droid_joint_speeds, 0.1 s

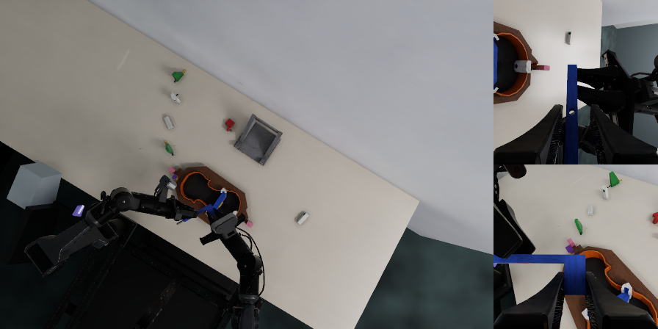R joints 26 82 -57 63 43 -63, 270 -18 250, 26 81 -53, 81 -48 -33, 20. L joints -21 74 -56 -62 52 -1, 245 42 284, 24 -82 -52, 3 -53 85, 29. Camera 399 -84 1314, 7 5 -100, 50 -86 -1

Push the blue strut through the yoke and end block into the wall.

[0.00, -0.01, 0.00, -0.02, -0.03, 0.01, 1.00, -0.08, 0.06, 0.00, -0.04, -0.11, 0.03, 0.72]
